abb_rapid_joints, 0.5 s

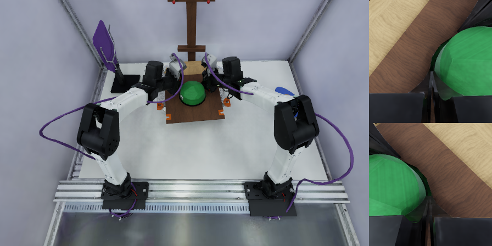R joints 22 108 77 2 -29 -14, 457 -34 152, 53 74 -42, 81 -59 -1, 0. L joints -22 105 72 4 27 14, 453 56 153, 57 -70 -42, -78 -63 -1, 0. Camera -117 18 842, 47 4 -88, 0 -100 -4
T_ROB_R: MoveAbsJ [22.1,107.9,77.0,2.1,-28.9,-14.2], vmax, fine, tool0;
T_ROB_R: g_MoveTo 0.0;
T_ROB_L: MoveAbsJ [-22.0,104.8,72.5,4.0,26.6,14.2], vmax, fine, tool0;
T_ROB_L: g_MoveTo 0.0;

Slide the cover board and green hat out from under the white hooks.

T_ROB_R: MoveAbsJ [21.7,107.8,77.1,3.0,-29.5,-14.0], vmax, fine, tool0;
T_ROB_L: MoveAbsJ [-21.7,104.8,72.7,4.2,27.3,14.2], vmax, fine, tool0;
